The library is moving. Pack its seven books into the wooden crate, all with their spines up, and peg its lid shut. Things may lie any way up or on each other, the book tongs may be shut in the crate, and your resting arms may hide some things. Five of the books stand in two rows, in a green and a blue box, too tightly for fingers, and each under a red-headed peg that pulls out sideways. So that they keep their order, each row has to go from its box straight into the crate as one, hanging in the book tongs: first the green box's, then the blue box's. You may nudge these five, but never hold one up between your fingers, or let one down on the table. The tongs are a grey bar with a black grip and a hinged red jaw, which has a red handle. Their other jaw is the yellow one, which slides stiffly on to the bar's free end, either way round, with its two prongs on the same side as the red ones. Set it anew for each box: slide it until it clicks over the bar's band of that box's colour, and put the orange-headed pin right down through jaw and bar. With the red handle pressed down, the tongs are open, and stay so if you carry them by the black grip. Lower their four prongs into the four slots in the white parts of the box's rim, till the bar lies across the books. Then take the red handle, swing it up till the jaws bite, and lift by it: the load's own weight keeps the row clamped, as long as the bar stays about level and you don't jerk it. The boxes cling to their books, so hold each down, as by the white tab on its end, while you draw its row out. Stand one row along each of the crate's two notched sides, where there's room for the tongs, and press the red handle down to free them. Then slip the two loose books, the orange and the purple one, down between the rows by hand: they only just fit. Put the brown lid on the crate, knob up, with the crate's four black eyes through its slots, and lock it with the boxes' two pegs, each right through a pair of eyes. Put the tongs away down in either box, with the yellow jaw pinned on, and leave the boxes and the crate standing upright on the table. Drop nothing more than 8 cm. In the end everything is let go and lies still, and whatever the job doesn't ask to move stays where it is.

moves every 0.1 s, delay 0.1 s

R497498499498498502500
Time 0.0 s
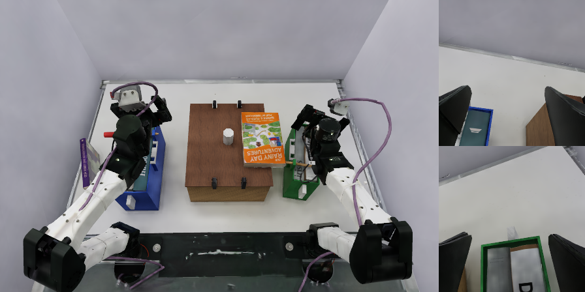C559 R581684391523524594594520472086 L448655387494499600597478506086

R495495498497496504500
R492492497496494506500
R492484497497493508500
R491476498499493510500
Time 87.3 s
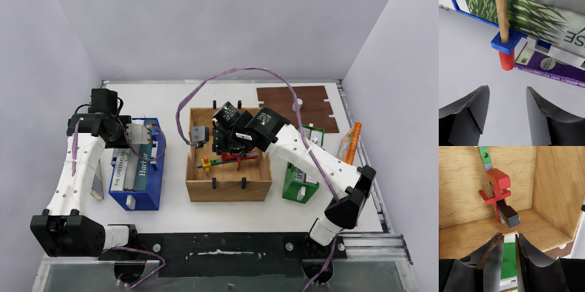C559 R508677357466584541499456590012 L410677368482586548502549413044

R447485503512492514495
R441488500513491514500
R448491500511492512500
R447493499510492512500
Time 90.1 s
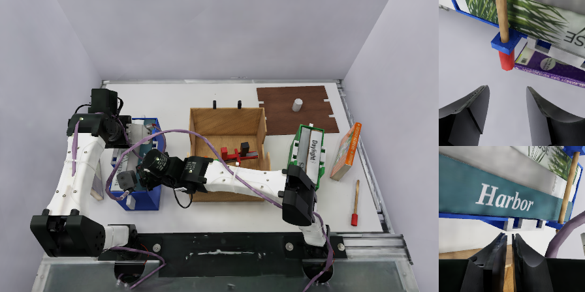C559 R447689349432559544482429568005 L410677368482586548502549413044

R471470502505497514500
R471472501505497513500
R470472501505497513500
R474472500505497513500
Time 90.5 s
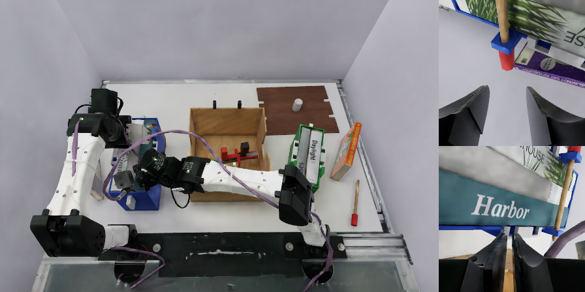C559 R444689349431558544482428567005 L410677368482586548502549413044

R477471500504497513500
R479470500504498513500
R480471500504498513500
R481471500504498513500
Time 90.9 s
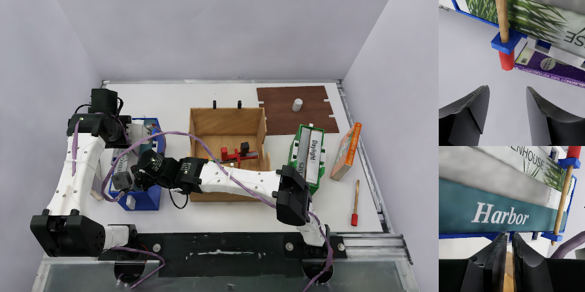C559 R443689349431557544482427566005 L410677368482586548502549413044

R481472500503498512500
R483473500503498511500
R486478500502499509500
R490487500501499507500
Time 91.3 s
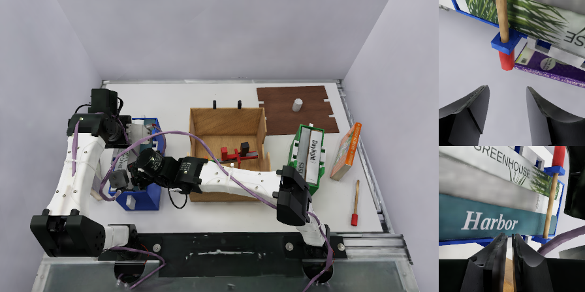C559 R439683349426550545487424564005 L410677368482586548502549413044

R494496500500499503500
R497500500
R500503500
R501502500
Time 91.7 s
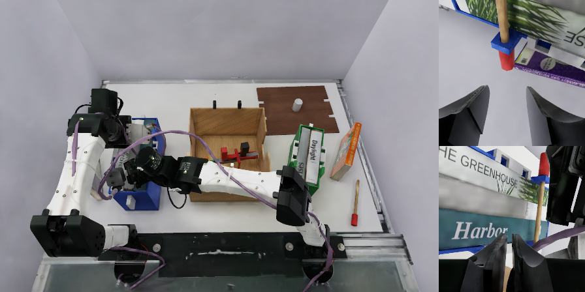C559 R437681349424548544489424564005 L410677368482586548502549413044

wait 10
R503511501
R504521501500501500500
R504526500
R503525499
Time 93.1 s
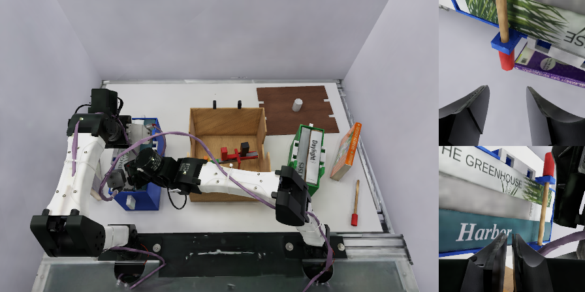C559 R438687349425550544487425564005 L410677368482586548502549413044

R502513500
R501508501501501503500
R505513500500501499500
R508519498499501496500
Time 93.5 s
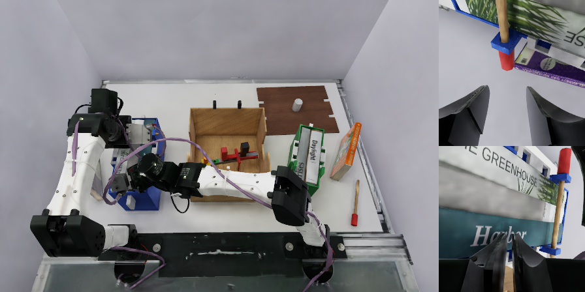C559 R437689349424548544489424564005 L410677368482586548502549413044

R511524498498501494500
R513529497497501492500
R515534497496501490500
R516539496495501488500
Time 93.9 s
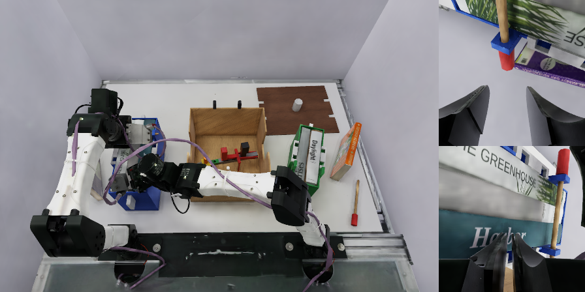C559 R437689349424547544489423563005 L410677368482586548502549413044

R518543495495501487500
R519546494495501485500
R520549494494501485500
R521551494494501484500
R522554494494501483500
R522557493493501482500
R523558493493501481500
R523558493493501481500
R523558493493501481500
R523558493493501481500
R523558493493501481500
R523558493493501481500
R523558494493501481500
R523558494493501482500
R523558493493501481500
R523558492493501481500
R523558492493501481500 L500507505500499500500
R523558493493501481500 L500512508
R523558494493501481500 L500516510500498500500
R523558494493501481500 L499517512
R523558493493501482500 L498514512
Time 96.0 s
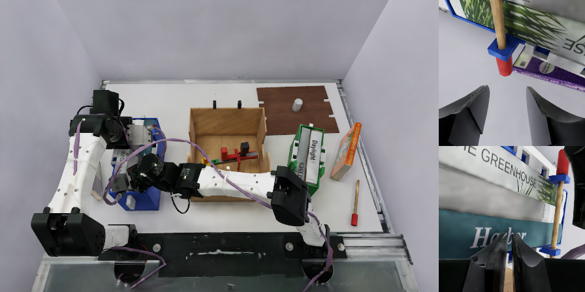C559 R437689349424548544489423563004 L410681370482587547502548412044

R523558493493501482500 L497512511502498500500
R523558493493501481500 L497510510
R523558493493501481500 L497510509
R523558493493501481500 L497509509
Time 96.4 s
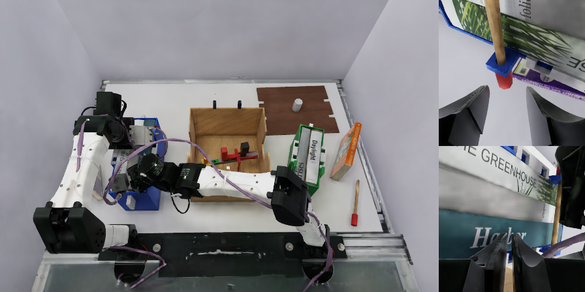C559 R437689349424548544489423563004 L410684371482586547502549413044

R523558493493501481500 L497509509
R523558493493501481500 L497507507500498500493
R523558493493501481500 L497505505500498500493
R523558493493501481500 L497503504500498500495
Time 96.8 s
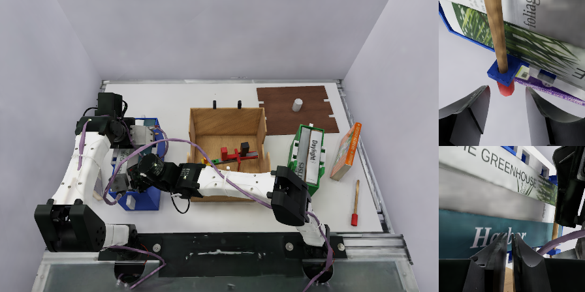C559 R437689349424548544489423563004 L410686373482586548502549413038

R523558493493501482500 L497502503
R523558493493501482500 L497503503
R523558493493501481500 L497502503
R523558493493501481500 L498502502
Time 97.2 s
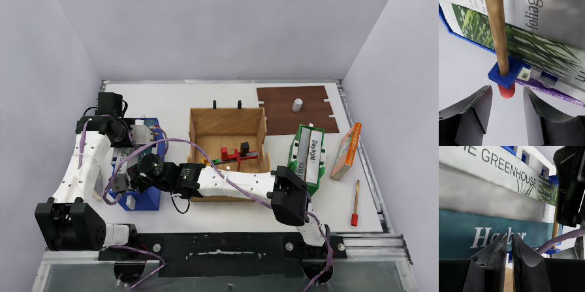C559 R437689349424548544489423563004 L410686374482586548502549413038

R523558493493501481500
R523558493493501481500
R523558493493501481500
R523558493493501481500
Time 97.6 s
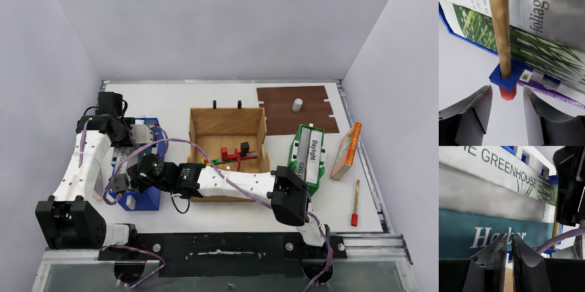C559 R437689349424548544489423563004 L410686374482586548503549413038

R523558493493501482500 L500500499500500500495
R523558493493501481500 L500500499500500500495
R523558493493501481500
R523558493493501481500
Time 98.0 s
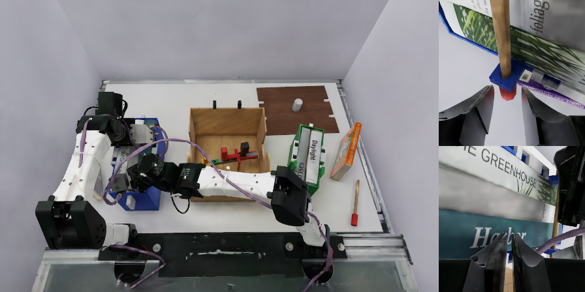C559 R437689349424548544489423563004 L410686374482586548503549413034

R523558493493501481500
R523558493493501481500
R523558493493501481500 L500499499500500500466
R523558493493501482500 L500499499500500500466
R523558493493501482500 L500499499500500500478
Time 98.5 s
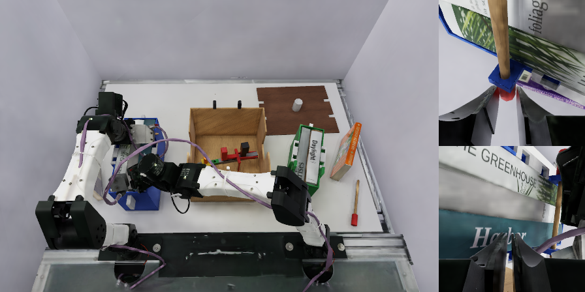C559 R437689349424548544489423563004 L410687374482586548503549413018

R523558493493501481500 L500499500500500500482
R523558493493501481500 L500499500500500500482
R523558493493501481500 L500499500500501500482
R523558493493501481500
R523558493493501481500
R523558493493501481500
R523558493493501481500
R523558494493501481500
R523558494493501482500
R523558493493501482500
R523558493493501481500
R523558492493501481500 L495499499502500500490
R523558493493501481500 L490499499504500500490
R523558493493501481500 L486499500506500500490
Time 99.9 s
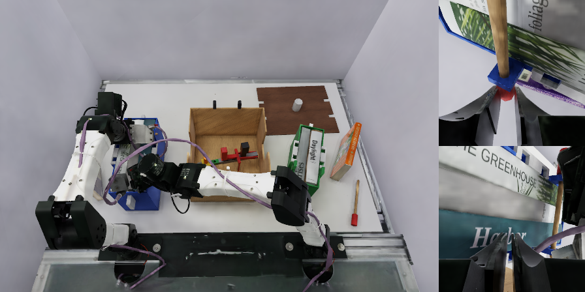C559 R437689349424548544489423563004 L408687373481586548504549413018

R523558493493501481500 L486499501507501500490
R523558493493501481500 L487500502507501500490
R523558493493501482500 L487500502507502500490
R523558493493501482500 L487500502507502500490
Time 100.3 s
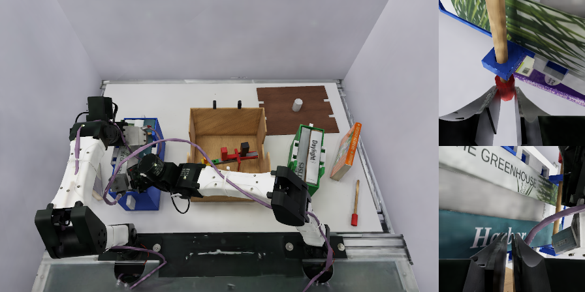C559 R437689349424548544489423563004 L403686373481582553505555417018

R523558493493501481500 L487500503507502500490
R523558493493501481500 L492499503506502500490
R523558493493501481500 L493500503505502499490
R523558493493501481500 L494500504505502499490
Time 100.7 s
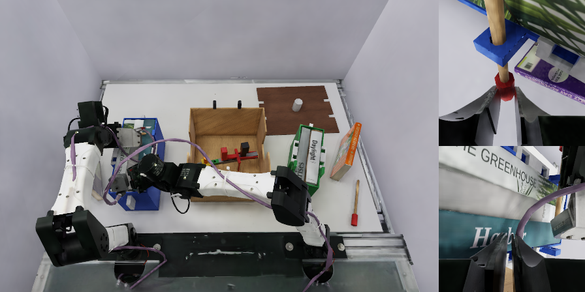C559 R437689349424547544489423563004 L399686373480580557505559420019

R523558493493501481500 L493500504505502499490
R523558493493501481500 L493500504506502500490
R523558493493501481500 L494500504506503500490
R523558493493501481500 L494499504506503500490
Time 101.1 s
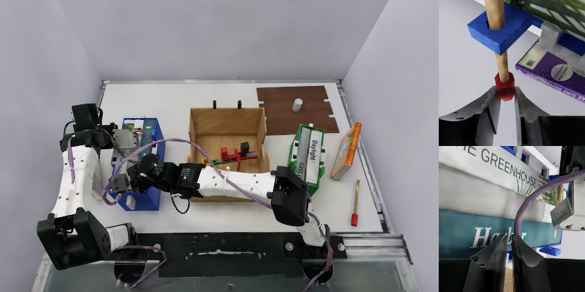C559 R437689349424547544489423563004 L396687373480577560505562422019

R523558494493501482500 L496500504505502499490
R523558493493501482500 L498500504503502499490
R523558493493501481500 L501500504502502499490
R523558492493501481500 L502500504
